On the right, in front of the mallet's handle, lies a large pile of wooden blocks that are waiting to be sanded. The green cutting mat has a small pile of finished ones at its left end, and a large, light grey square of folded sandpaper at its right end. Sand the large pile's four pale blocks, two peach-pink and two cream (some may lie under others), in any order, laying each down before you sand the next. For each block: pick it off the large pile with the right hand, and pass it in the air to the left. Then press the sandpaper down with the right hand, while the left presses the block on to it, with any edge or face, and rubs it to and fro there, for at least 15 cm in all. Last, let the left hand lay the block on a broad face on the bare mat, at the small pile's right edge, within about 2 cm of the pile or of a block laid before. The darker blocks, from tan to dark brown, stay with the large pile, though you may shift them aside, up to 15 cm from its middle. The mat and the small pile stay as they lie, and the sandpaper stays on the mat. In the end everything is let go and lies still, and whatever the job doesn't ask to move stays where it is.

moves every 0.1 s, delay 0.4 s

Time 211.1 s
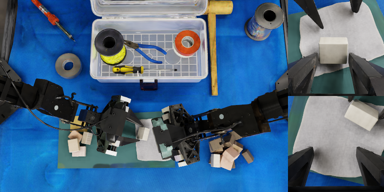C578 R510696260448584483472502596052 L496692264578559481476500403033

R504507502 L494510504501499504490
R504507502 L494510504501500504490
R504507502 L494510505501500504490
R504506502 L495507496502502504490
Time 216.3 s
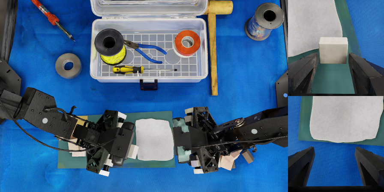C578 R525683258450586494491502600045 L487685252554582479475492404033

R536486483500504502500 L488491498501496512490
R538486483500503503500 L486491498501495512490
R538486484500503503500 L486491499502495512490
R534487486500503503500 L487492499502496512490
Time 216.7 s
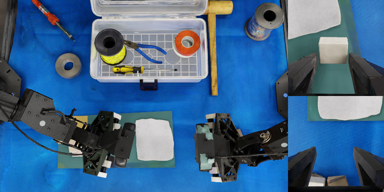C578 R535680254449586498498501600045 L483685252543588483480491402033

R530490487501503504500 L484492499503495514490
R526493489501503504500 L481493498504494516490
R514500492501502503500 L479494499506493518490
R502506495 L479496499507493519490
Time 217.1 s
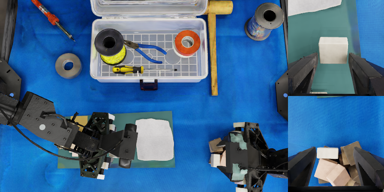C578 R546676250447585501503501600045 L478685252531594487487490401033

R495509498 L483501499506494516490
R494509499 L487504500505495512490
R496505500 L492510500503498507490
R498502501 L495512500502499503490
